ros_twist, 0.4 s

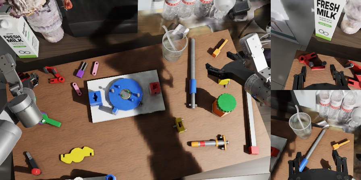R 469 -313 226, 78 25 -58, 29 -96 -3, 72. L 598 310 104, 68 19 -70, 27 -96 0, 57. Camera 169 19 1042, 31 -7 -95, -23 -97 0

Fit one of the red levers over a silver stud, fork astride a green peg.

right_twist: {linear: {x: 0.000, y: 0.000, z: 0.000}, angular: {x: 0.00, y: 0.00, z: 0.00}}
right_gripper: {position: 0.072}
left_twist: {linear: {x: 0.023, y: 0.006, z: -0.021}, angular: {x: 0.00, y: 0.00, z: 0.00}}
left_gripper: {position: 0.058}
